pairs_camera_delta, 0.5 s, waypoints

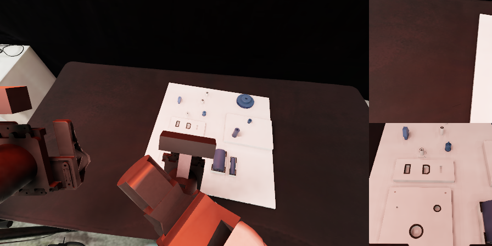R -1 122 442, 10 -31 95, 99 16 -5, 9. L -216 70 325, -2 -28 96, 100 -1 2, 73. Camera 528, 1 -53 -85

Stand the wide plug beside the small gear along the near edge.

R: position x=+3 y=+15 z=+24 rotation rx=+0.0 ry=+1.0 rz=+0.7 grip=-9
